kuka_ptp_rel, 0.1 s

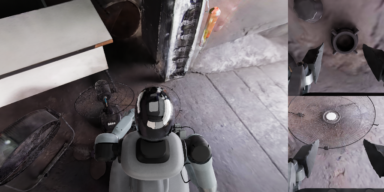R joints -107 72 26 122 12 -18 4, 306 -200 266, 78 13 -61, 15 -99 -3, 65. L joints 46 -76 9 -70 -110 -7 -72, 361 121 39, -1 1 -100, 91 -42 -1, 57. Camera -190 41 1591, 50 -1 -87, -1 -100 0

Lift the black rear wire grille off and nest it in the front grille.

R: PTP_REL {A1 1.06, A2 -0.80, A3 -0.87, A4 -0.61, A5 0.71, A6 0.15, A7 0.80}
R: GRIP(47.7)
L: PTP_REL {A1 0.53, A2 0.82, A3 0.24, A4 -2.56, A5 0.68, A6 -0.80, A7 -1.52}
L: GRIP(47.6)
